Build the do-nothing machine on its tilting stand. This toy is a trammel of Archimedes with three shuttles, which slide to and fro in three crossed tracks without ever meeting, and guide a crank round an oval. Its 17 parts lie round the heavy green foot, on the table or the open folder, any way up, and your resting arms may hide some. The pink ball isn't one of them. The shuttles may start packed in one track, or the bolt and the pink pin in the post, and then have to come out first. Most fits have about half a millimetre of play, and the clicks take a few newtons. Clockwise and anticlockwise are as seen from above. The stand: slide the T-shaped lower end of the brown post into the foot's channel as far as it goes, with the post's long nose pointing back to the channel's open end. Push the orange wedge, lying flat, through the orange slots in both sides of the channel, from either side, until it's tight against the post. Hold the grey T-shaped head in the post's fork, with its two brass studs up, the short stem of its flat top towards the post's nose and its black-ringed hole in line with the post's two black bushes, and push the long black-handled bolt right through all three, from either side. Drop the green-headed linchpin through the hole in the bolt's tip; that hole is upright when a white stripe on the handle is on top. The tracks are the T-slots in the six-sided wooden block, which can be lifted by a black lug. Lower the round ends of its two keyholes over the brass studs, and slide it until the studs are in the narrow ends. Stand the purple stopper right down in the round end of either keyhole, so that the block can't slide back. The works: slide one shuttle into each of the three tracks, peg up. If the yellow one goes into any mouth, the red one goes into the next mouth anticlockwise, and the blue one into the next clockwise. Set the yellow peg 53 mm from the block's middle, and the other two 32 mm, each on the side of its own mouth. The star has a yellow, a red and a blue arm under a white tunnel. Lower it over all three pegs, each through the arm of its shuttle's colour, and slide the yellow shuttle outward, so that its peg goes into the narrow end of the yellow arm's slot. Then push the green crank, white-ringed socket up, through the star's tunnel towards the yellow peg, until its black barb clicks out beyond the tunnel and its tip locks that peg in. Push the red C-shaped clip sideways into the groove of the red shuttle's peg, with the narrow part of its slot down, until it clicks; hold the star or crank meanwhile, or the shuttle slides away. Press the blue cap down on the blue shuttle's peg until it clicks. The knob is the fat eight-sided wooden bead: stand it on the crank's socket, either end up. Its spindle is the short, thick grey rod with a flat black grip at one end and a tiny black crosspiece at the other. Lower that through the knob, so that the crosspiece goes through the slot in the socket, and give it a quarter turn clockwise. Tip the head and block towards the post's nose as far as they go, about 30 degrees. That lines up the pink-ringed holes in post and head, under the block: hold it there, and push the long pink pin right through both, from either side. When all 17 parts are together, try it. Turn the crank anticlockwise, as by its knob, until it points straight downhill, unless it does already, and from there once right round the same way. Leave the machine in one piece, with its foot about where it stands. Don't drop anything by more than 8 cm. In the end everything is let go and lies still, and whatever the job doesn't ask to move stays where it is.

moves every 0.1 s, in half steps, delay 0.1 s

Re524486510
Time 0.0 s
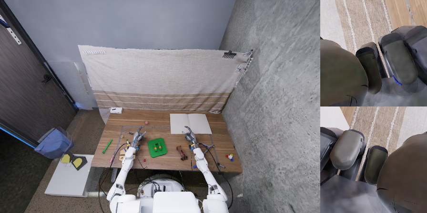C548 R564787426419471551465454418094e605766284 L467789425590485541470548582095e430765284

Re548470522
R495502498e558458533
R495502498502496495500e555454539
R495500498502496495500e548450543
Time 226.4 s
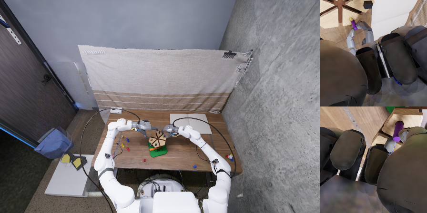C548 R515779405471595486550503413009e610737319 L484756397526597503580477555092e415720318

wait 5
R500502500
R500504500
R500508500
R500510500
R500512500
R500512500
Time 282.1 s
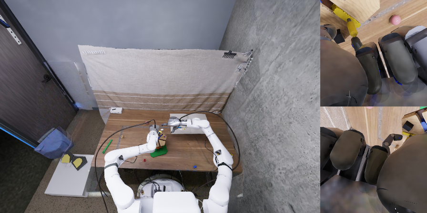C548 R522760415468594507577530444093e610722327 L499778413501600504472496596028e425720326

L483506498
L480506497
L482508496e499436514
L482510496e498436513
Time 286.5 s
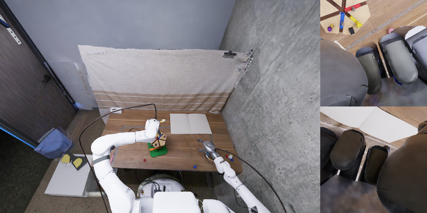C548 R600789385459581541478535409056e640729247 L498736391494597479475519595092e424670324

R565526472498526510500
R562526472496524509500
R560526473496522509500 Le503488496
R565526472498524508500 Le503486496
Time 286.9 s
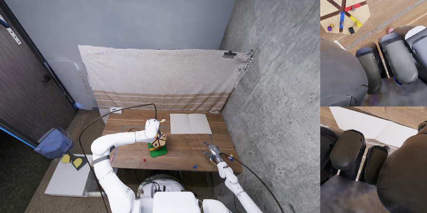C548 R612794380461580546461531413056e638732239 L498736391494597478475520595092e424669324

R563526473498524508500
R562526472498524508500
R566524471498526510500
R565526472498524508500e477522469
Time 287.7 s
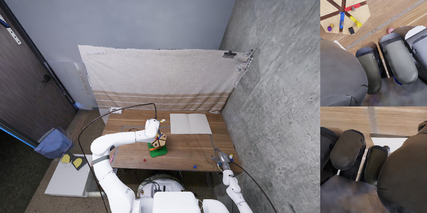C548 R637803370469577555432522430056e630738228 L498736391494597479475519595092e424668323

R566522474499524507500 Le504486495
R564524475498524508500 Le504484495
R564522475498524510500
R566522476498526510500
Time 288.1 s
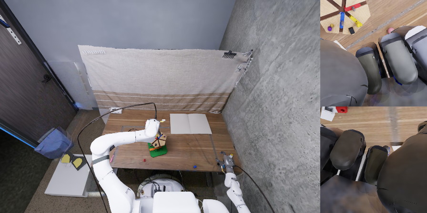C548 R648808365473576559421517442056e627741225 L498736391493598479475519595092e424666323

R564522475499524507500
R563520478499524507500
R565520477498524508500
R563520478498524508500
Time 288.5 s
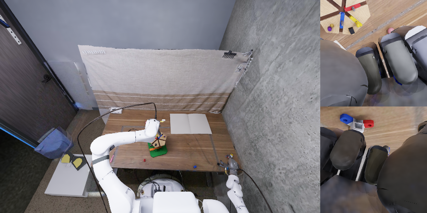C548 R661813360479576562411512456056e625744225 L498736391494597479475519595092e424666323

R561518479499524507500
R557518479499522507500 Le504486495
R551516482499518507500 Le504484495
R538512486500514504500
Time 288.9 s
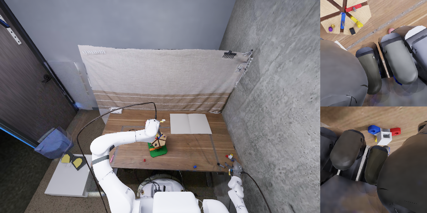C548 R672817356484575564405506469056e623747225 L498736391494597479475519595092e425665322

R533510489500512504500
R527508490500510504500
R525506491499510503500
R520504494499508503500
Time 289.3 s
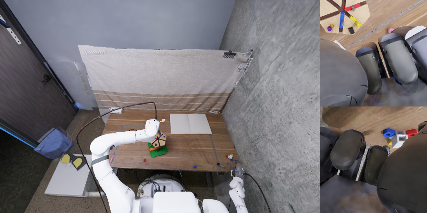C548 R677819354487575564403504476056e622748226 L498736391494597479475519595092e425664322

R516504496499506503500
R516504496 Le506484494
R515504494501506502500 Le506482494
R515504494501506502500 L499496503
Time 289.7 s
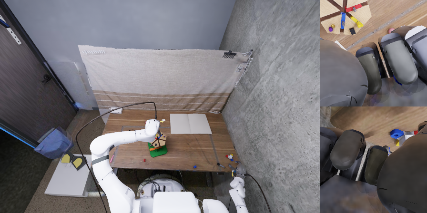C548 R680820353488575565402502479056e622749227 L498736391493597479475519595092e425663322

R512502496
R508500498
hold
hold
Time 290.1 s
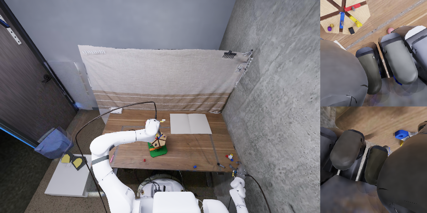C548 R681820352489575565402502481056e621749227 L498736391494597479475519595092e426662321

hold
hold
hold
hold
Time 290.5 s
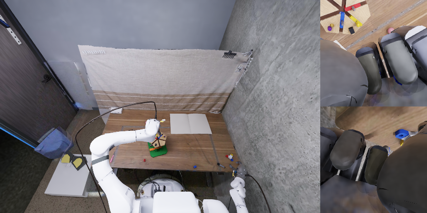C548 R681820352489575565402502481056e622750228 L498736391494597479475519595092e426662321

R512506518498502501480
R524512537498502501480
R525514550500500500492
R522512550
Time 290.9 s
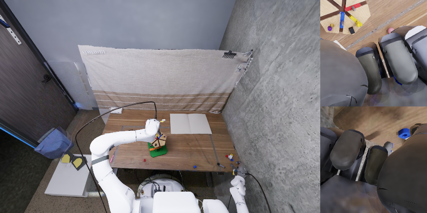C548 R685822357490576565402502482036e623751233 L498736391494597479475519595092e426662321

R514508535
R506510528
R502514524
R500516521
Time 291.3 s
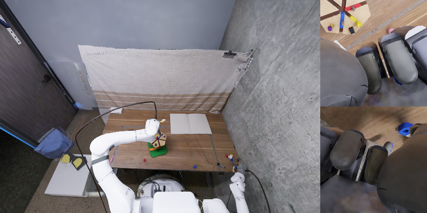C548 R687825362489575565402501482036e624753239 L498736391494597479475519595092e426662321

R501508515
R500506513
R498508513
R496512514
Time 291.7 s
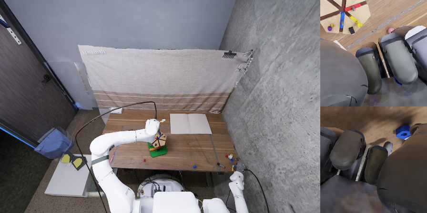C548 R688827365489575565402501482036e623754242 L498736391494597479475519595092e426662321

R496508509
R498506508
R499506507
R498506505
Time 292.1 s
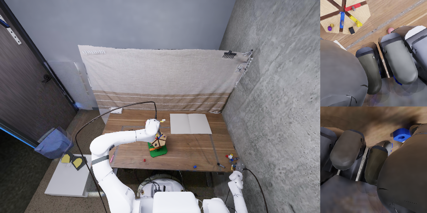C548 R687828366490575565402502482036e623755244 L498736391494597479475519595092e426662321

R496506502
R496506500
R497506499
R497506499
R496506497
R496506497
R496504497
R496504497
R496504497
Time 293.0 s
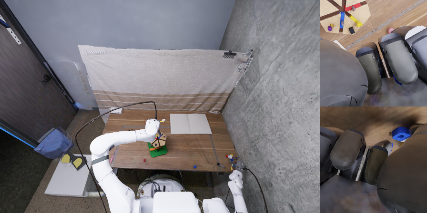C548 R688828367490575565402502482036e623755245 L498736391494597479475519595092e426662321

R497504499
R497504499
R497504499
R496504497498498501500
R495506496
R495506496
R498506496
R498506496
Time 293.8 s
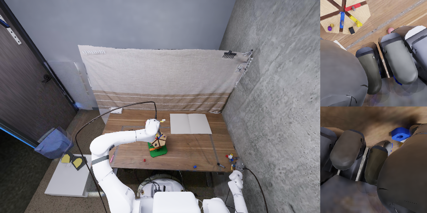C548 R687828367489575565402502481036e624755245 L498736391494597479475519595092e426662321

R498506496
R498506496
R498506496
R498506496
R498506496
R498506496
R498506496
R498506496
R498506496
R498506496
R498506496499498503464
R498506496499498503464
R507504492500502500485
R507504492500502500485
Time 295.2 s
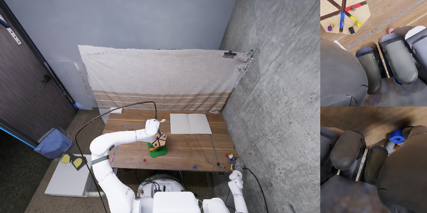C548 R686828368487575565402501479018e624754245 L498736391494597479475519595092e426662321

R507504492498502501485
R507504492
R507504492
R507504492
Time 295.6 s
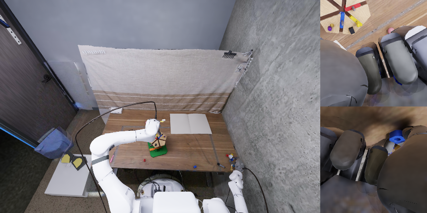C548 R686828368487575565402501479018e624754244 L498736391494597479475519595092e426662321

R507504492
R507504492
R507504492
R507504492
R507504492
R507504492
R507504492
R507504492
R507504492
R507504492
R505480493
R503456494
R484440504501498497490
R466430521503492494490
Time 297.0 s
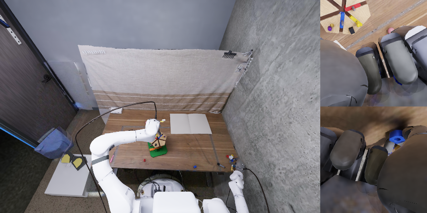C548 R684824365487577563402499480018e624753242 L498736391494597479475519595092e426662321

R447444524504488495490
R440454523504486495490
R437460522504488495490
R435462523503488496490
